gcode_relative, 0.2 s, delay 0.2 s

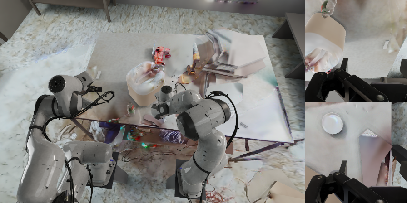R 415 -81 145, 0 -1 -100, -99 14 0, 89. L 349 360 509, 49 -1 -87, 2 100 0, 89. Camera -140 -33 1358, 47 3 -88, 11 -99 2

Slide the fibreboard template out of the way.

T1 G91 G1 X0.3 Y0.4 Z0.2
